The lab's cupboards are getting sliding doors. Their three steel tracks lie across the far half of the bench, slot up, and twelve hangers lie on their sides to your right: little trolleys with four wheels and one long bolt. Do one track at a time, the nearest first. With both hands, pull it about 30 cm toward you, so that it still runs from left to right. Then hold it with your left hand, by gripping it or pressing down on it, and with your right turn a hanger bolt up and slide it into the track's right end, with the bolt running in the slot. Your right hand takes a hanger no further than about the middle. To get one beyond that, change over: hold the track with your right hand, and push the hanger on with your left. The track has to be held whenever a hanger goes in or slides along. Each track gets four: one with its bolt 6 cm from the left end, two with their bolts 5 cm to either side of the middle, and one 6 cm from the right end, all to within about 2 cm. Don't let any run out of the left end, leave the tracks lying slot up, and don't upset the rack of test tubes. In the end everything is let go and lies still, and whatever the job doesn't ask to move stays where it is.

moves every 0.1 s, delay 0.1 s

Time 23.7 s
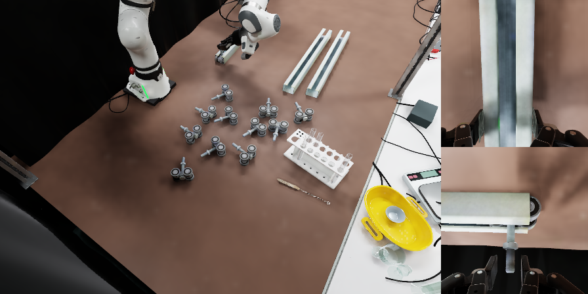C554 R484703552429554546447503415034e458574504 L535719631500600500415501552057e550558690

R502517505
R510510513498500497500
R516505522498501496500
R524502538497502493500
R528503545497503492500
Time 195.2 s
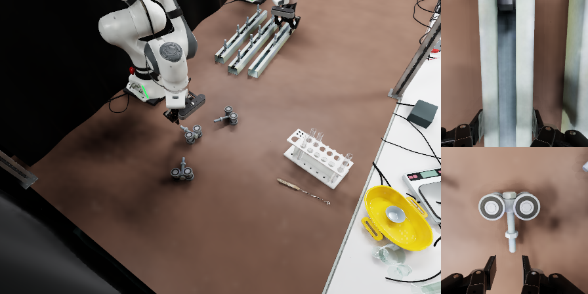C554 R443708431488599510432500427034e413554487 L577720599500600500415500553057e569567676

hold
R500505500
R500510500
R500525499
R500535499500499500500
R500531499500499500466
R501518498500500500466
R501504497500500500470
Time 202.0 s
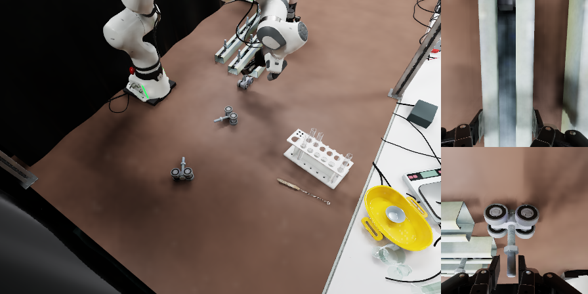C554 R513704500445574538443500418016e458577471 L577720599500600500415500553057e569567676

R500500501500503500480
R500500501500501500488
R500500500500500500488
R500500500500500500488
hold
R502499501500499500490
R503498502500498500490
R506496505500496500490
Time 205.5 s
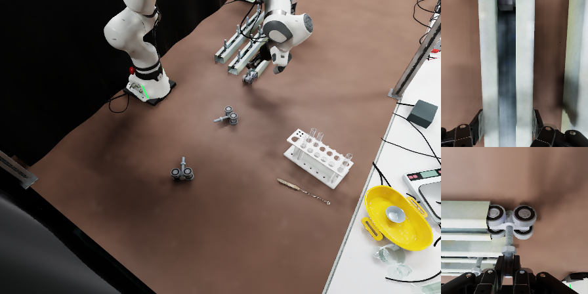C554 R519703509443575534449501414012e463580474 L577720599500600500415500553057e569567676

R512500519
R512500518
R511500517
R511500517
R507500511501500500522
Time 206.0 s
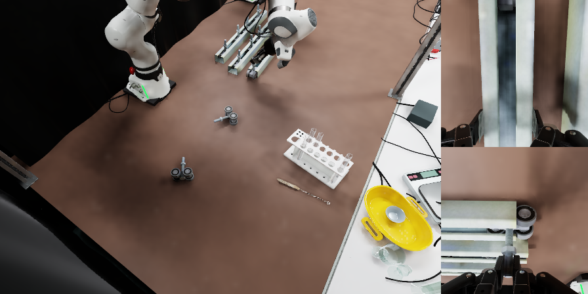C554 R525703518443575534449501414012e466584476 L577720599500600500415500553057e569567676

R504500506501500500522
R502506502500501500522
R503513503500500500512
R503517505
R504516504
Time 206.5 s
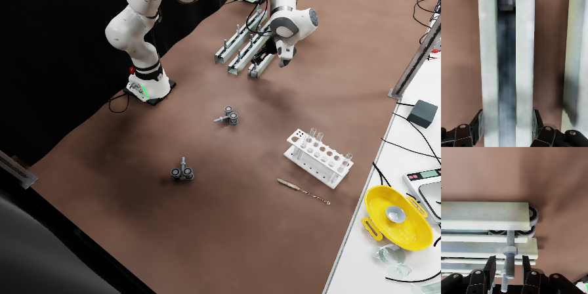C554 R526705521443574536449502414034e469586477 L577720599500600500415500553057e569567676

R511508514498500497500
R517504524496500496500
R525503539495500494500
R530505546495500493500
R531505545495501493500
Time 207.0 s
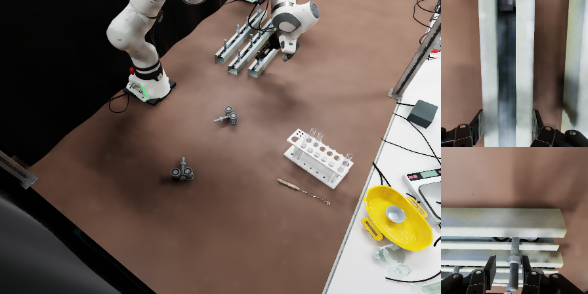C554 R535707535449580532448501414034e472590483 L577720599500600500415500553057e569567676

R529504542495501494500
R520504528496501496500
R512505515498500497500
R505504502
R503503499
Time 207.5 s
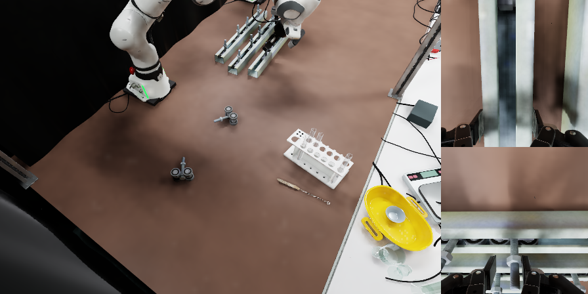C554 R544707548454584528447500415034e476594490 L577720599500600500415500553057e569567676

R501503500
R500504500
R500503500
R500503500
R501503500
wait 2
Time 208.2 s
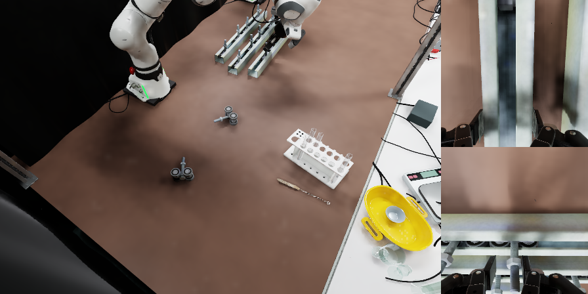C554 R544708548455585528448500415034e476594490 L577720599500600500415500553057e569567676

hold
hold
R500491500
R499483499
R498466498
R496457497500499500500
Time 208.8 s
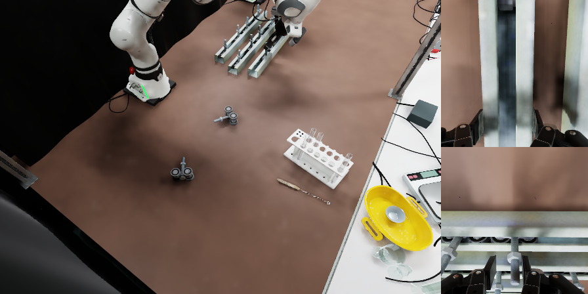C554 R544701548455585528448500415034e474591491 L577720599500600500415500553057e569567676

R492472489497488496540
R487492483495477491540
R483507476494466485537
R481505471496459481527
R479501466499457479518
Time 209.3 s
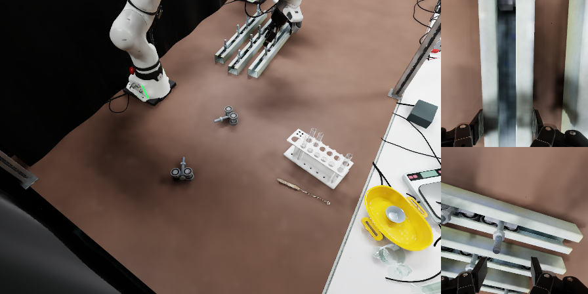C554 R539695537470595499503500400070e461577492 L577720599500600500415500553057e569567676

R478503467502457479508
R478506466507458479500
R478505467509457481500
R481510472511463485500
R487510483508478492500
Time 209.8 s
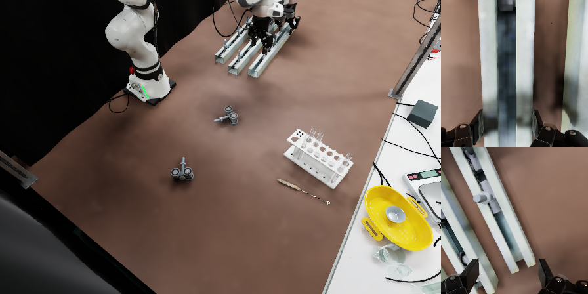C554 R531697523502600501567500426074e442562490 L577720599500600500415500553057e569567676

R489513487508481494500
R492508490506482495500
R492523490505489495500
R493537493503492497500
R497545499503495499500
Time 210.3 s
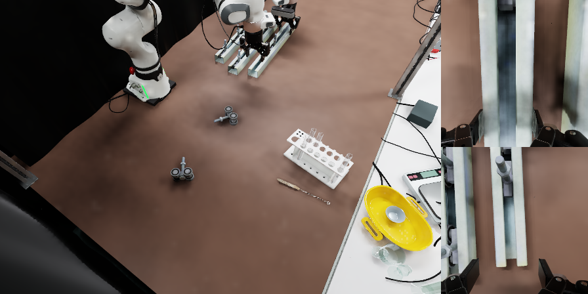C554 R527707519508599513584500446074e441562487 L577720599500600500415500553057e569567676

R500542496
R502524498e520512502
R500512501e510505508
R500503500499500500460
R499501497499500500460
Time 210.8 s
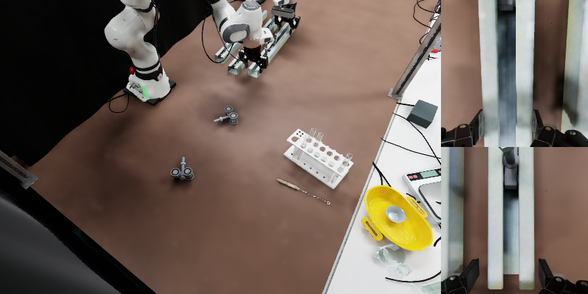C554 R527719519508599514585501447070e452569483 L577720599500600500415500553057e569567676

R500501497500501500460 L500500500500500500515
R499500499500501500470 L500499500500500500515
R498501500500501500474 L500499501500500500515
R498501500500501500474 L499501504501500501508
R498501500500501500474 L499490504
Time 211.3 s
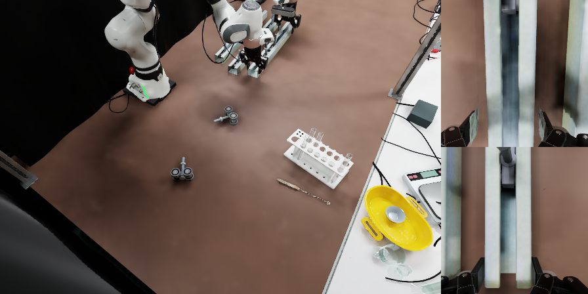C554 R527719518509599514585500447057e452569483 L577719599500600500415500553072e567566679

R498501500 L501474500
R498501500 L501456502
R498501500 L499449504
L498456503
L499465503501499500500
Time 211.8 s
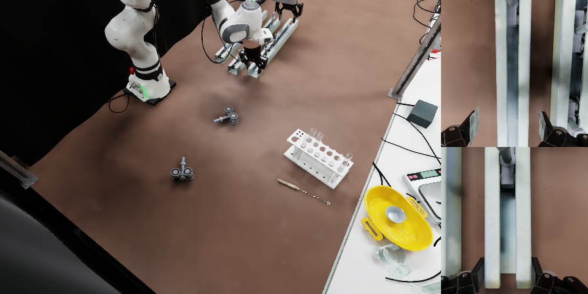C554 R527719518509599514585500447057e452568483 L577698599500600499415501553072e561560687

L494485493503488499500
L490496484505478499500
L483504473508468498472
L489504480506476499472
L488503476507471498476
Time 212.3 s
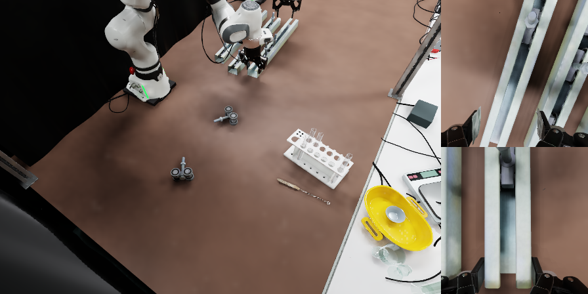C554 R527719518509599514585500447057e452568483 L571694591500600508402499518058e560562684

L483503471509458499486
L476505461511452501495
L476505458511453504500
L480503463509453505500
L481502468508459505500
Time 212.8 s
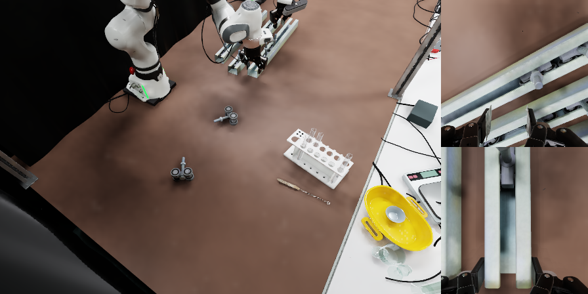C554 R527719518509599514585500447057e452568483 L559695572482597518427499432044e566572667

L481504471506465505500
L490504484504479503500
L499502494501492501500
hold
hold
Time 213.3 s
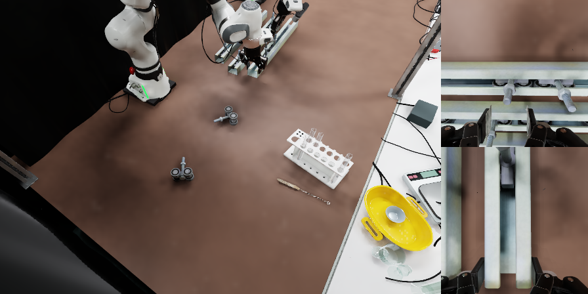C554 R527719518509599514585500447057e452568483 L555695565474595516447500415044e567577661

L502503501
L502503501
L501502500
hold
hold
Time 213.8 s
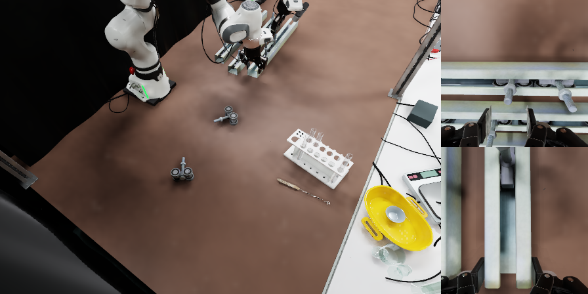C554 R527719518509599514585500447057e452568483 L556696566474595516447500415044e567578661

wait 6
L500505500
L500510500
L500523500
L501533500
L501529501
L502519502
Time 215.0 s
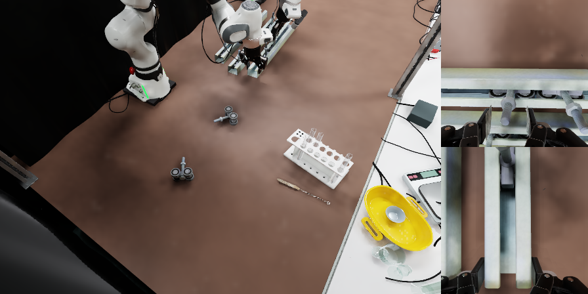C554 R527719518509599514585500447057e452568483 L555708566473595517447500415044e568580659

L506503507
L508499512
L516498526
L521499535
L528500546
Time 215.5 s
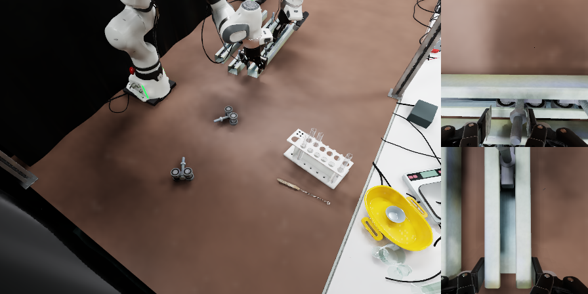C554 R527719518509599514585500447057e452568483 L561709574474595517447500415044e569578662

L529500549
L529499549
L528499549
L528499548
L528500548
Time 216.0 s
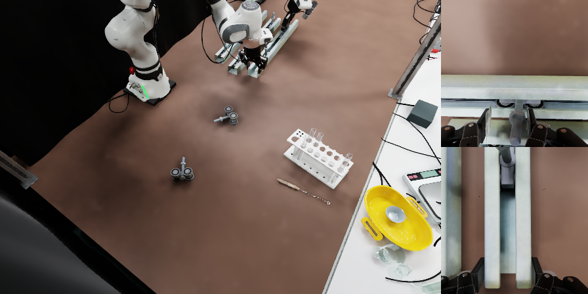C554 R527719518509599514585500447057e452568483 L577709599474595517447500415044e570568675

L526499544
L523499540
L513499524
L505500511
hold
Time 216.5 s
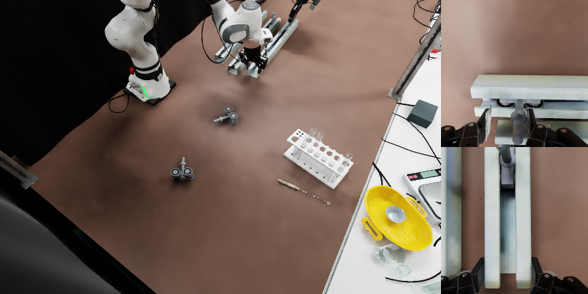C554 R527719518509599514585500447057e452568483 L586708614474595516447500415044e568563684

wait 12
L499490500
L499480499
L498464498
L497457497
L486472481501500501526
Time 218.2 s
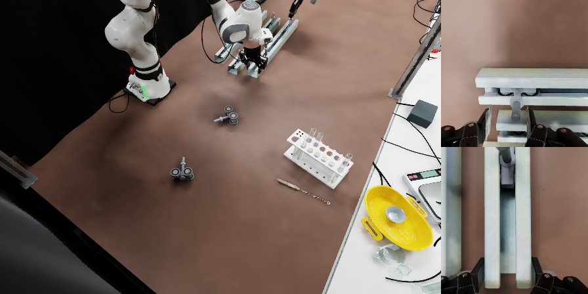C554 R527719518509599514585500447057e452568483 L586696613474595516447499415044e566562686

L476491465501500501526
L464506446501500500522
L463505438501500500513
L463500436
L462500438
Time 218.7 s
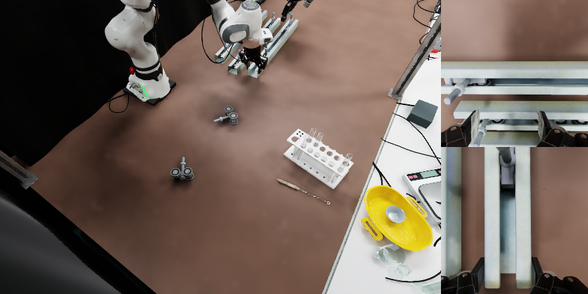C554 R527719518509599514584500447057e452568483 L569695587473595516447499415070e566567676

L463502438
L462502437
L464501439
L466501442
L478500460
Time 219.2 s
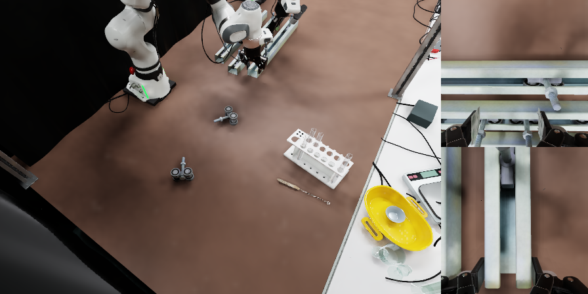C554 R527719518509599514584500447057e452568483 L548696555473595516447499415070e566581657

L489500477
L500499494
L502499499
hold
hold
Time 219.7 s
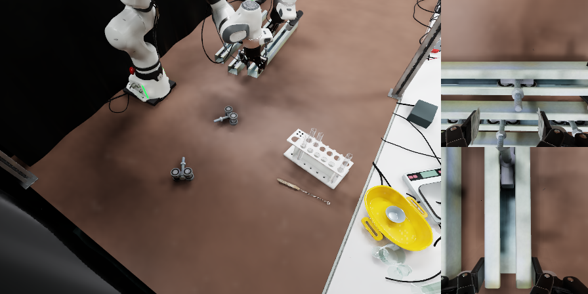C554 R527719518509599514584500447057e452568483 L546696550473595517447500415070e564589651

hold
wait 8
L500505500
L500510500
L500525500
L501536500
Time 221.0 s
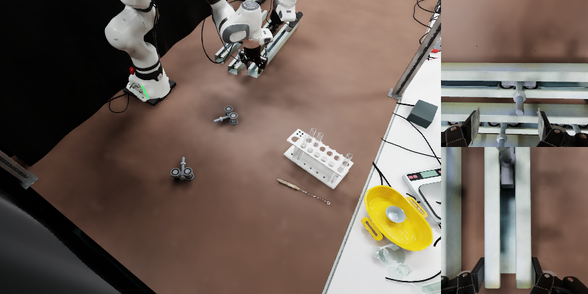C554 R527719518509599514584500447057e452568483 L546700550473595517447501415070e564590650

L501532502
L502520502
L505504507
L508500512
L516499525
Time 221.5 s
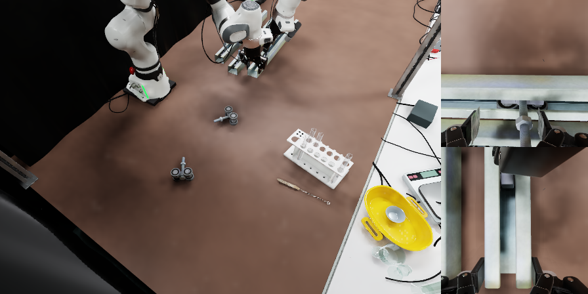C554 R527719518509599514584500446057e452568483 L548710553474595517447501415070e566591650

L521498535
L527500545
L529500548
L528500548
L528499548
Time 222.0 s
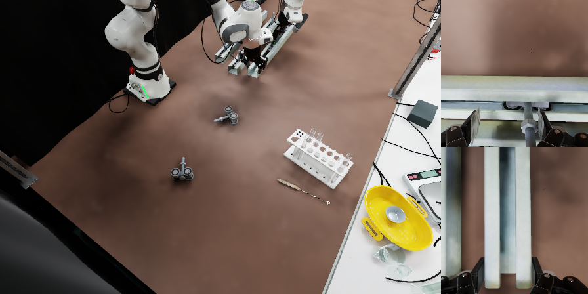C554 R527719518509599514584500446057e452568483 L561710573474595517447501415070e569580660

L520499537
L514500526
L505500511
L501501505
hold
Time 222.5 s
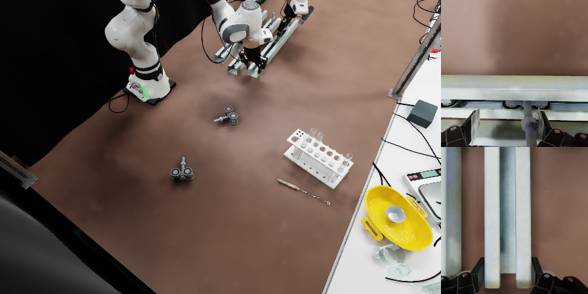C554 R527719518509599514584500446057e452568483 L568710585474595517447500415070e570573667

hold
hold
hold
hold
hold
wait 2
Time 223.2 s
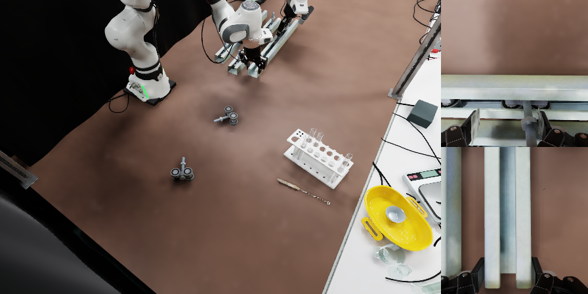C554 R527719518509599514584500446057e452568483 L568710585473595517447500415070e569572669

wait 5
L500490500
L500481499
L499463499
L498455499500501500500
L501469504499513498500
L505489509497525496500
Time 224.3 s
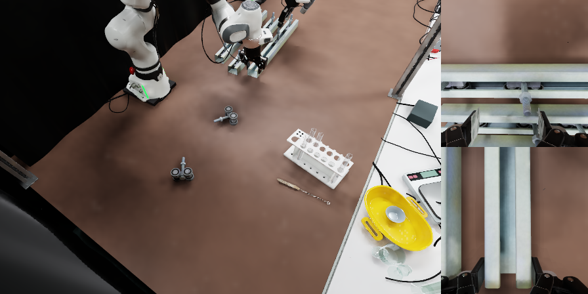C554 R527719518509599514584500446057e452568483 L568693585476595517440499420070e566567674

L509505513495537494500
L512503515493545494500
L512498517491547495500
L512499517490546497500
L513502518490546499500
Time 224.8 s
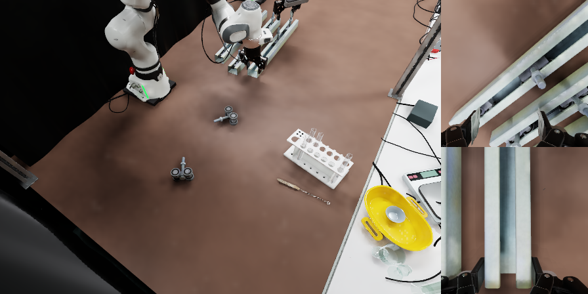C554 R527719518509599514584500446057e452568483 L573694593498599514401499488070e561562682

L512502517490547501500
L509503514491541502500
L508506512492535503500
L504520507496519502500
L501532501498506501500
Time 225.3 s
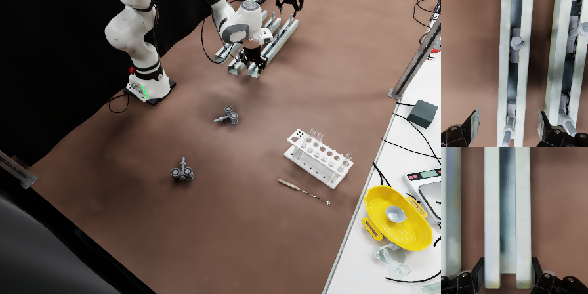C554 R527719518509599514584500446057e452568483 L578699601500600501415500552070e560560688

L498543496
L500546496
L502539498
L501532497
L501517496500500500460
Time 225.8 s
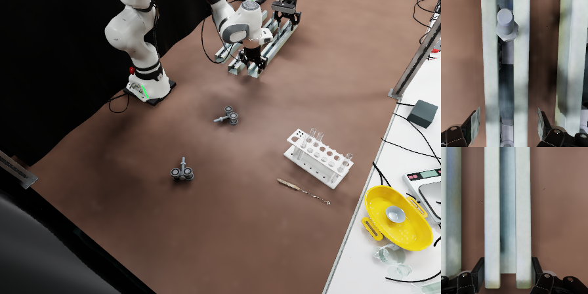C554 R527719518509599514584500446057e452568483 L577718601500600500415500553070e567565679

L500507497500500500460
L501499497500500499464
L499500500501500500473
L499500500501500500473
L499500500500500500473
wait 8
R499500499500499501516
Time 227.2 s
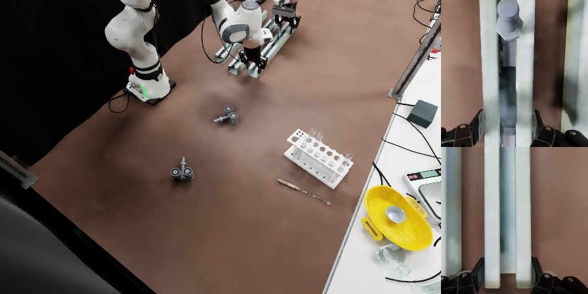C554 R527719518509599514584500446057e451568483 L578719600500600500415500553057e569567676

R499500499500499501516
R499495499500499501516
R504488500500499499508
R503470499
R501456499
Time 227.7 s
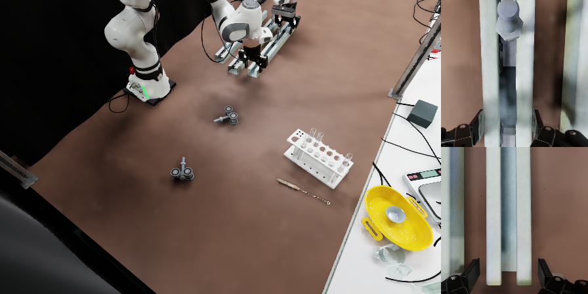C554 R527713518509599514584500446072e445565485 L577719600500600500415500553057e569567676

R499453485
R498461474
R497481447501499500464
R497492429501499500464
R496500418501499500468
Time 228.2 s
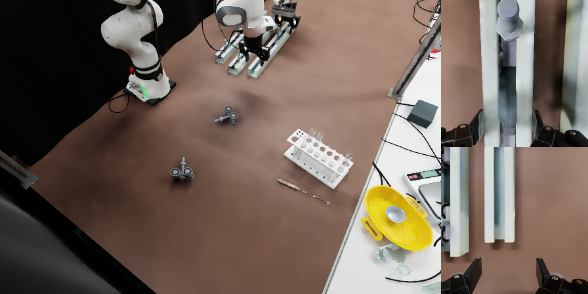C554 R525700493508599514584500446053e433558486 L577719600500600500415500553057e569567676

R498499420500499500478
R493497427501500499488
R487498428502501498500
R465499440507506495500
R448497452511510492500
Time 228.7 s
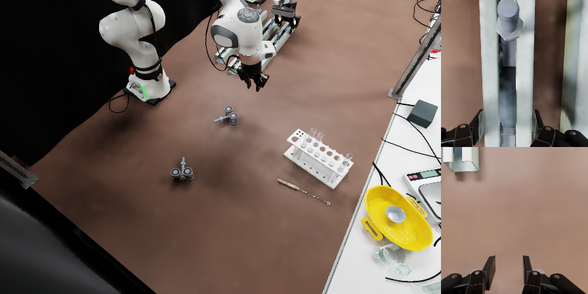C554 R518701459512598518581501441036e429558481 L577719600500600500415500553057e569567676

R434497460512512488500
R434498461512513487500
R438508462512513487500
R440514461511512487500
R461515474507507490500
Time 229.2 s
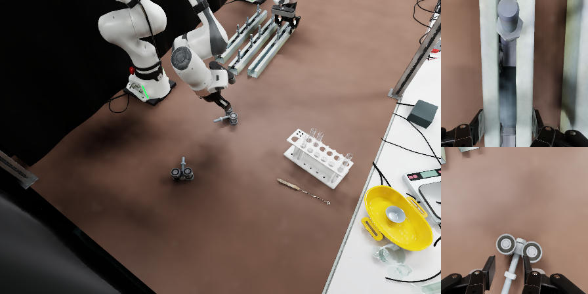C554 R483704438537587532563501423036e420556482 L577719600500600500415500553057e569567676

R479513484504503493500
R499505495
R502500497
R503498498
R503498499
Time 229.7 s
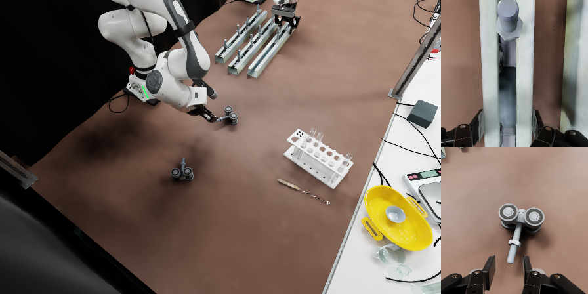C554 R478708434543584534561501421036e419557474 L577719600500600500415500553057e569567676

R502498499
hold
hold
hold
hold
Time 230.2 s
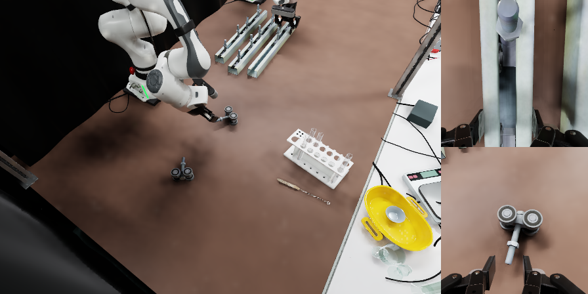C554 R478707434543584534561501421036e419557472 L577719600500600500415500553057e569567676

R501505501
R503510502
R507525504
R510535506
R509530505499500500464
R506517501499500500464
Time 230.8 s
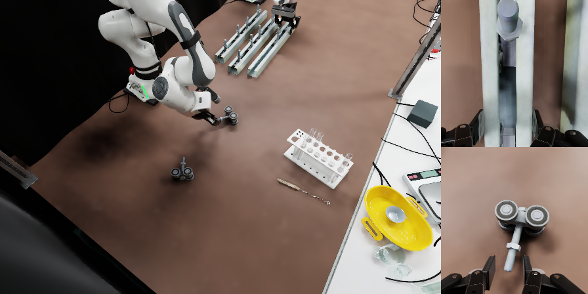C554 R481719437543584534562501421033e422560464 L577719600500600500415500553057e569567676

R503503499499500500467
R501502501500500500477
R500502501500500500486
R500502501500500500488
R500501501500500500488
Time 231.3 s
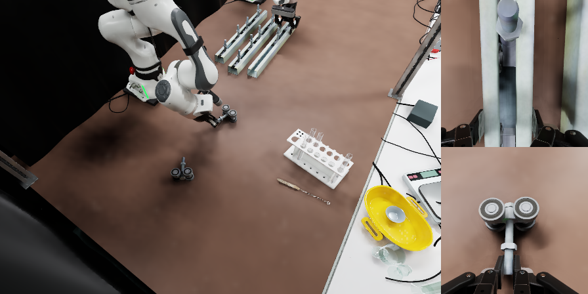C554 R481719436543584534561500421012e423562462 L577719600500600500415500553057e569567676

R500501501500500500488
R500499500
R499496500
R498486499
R496476497
R496469496
R495471497
R494480498497500506490
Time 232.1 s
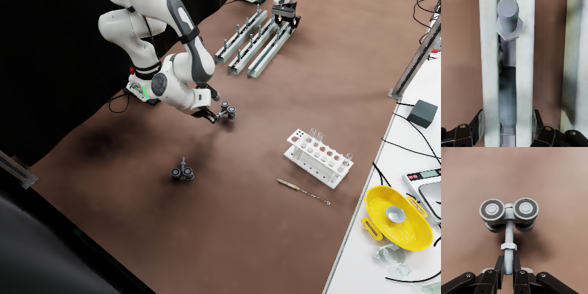C554 R479709435542584533561500421012e420557474 L577719600500600500415500553057e569567676

R493485496493500511490
R493484495486500519490
R491481494482500524490
R509477483485500520490
R529477475491501514490
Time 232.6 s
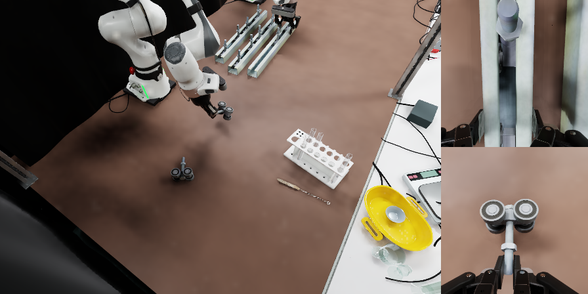C554 R478702432515598511562499422012e419555485 L577719600500600500415500553057e569567676

R557482467495505508490
R545492478497506506490
R555495485497507505490
R535495488497505505490
R537494501495509508490
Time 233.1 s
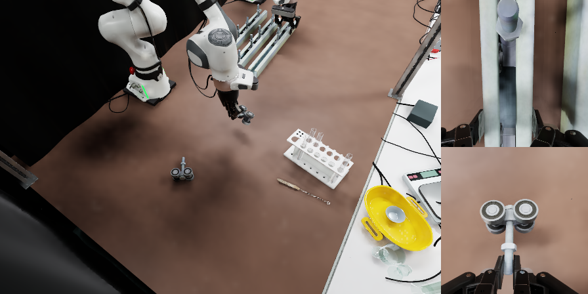C554 R505697422505600504553501415012e425558475 L577719600500600500415500553057e569567676

R518499513495511509490
R527497523492514513490
R523496514494512510490
R517497527494516515490
R509498546493523518490
